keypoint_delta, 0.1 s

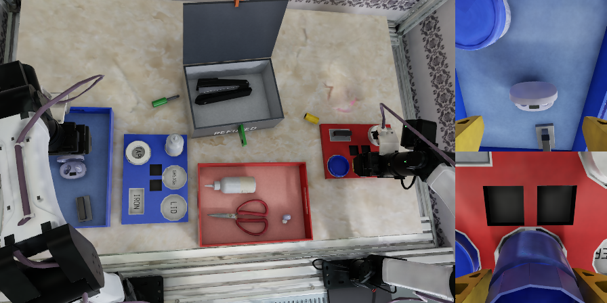R 555 819 160, 1 99 15, 100 -2 5, 56. L -223 749 164, -1 100 0, 100 1 9, 72. Camera 860, 18 96 22, 98 -19 0

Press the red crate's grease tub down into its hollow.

R502500502540501484456503493 L500500500504500500496500500
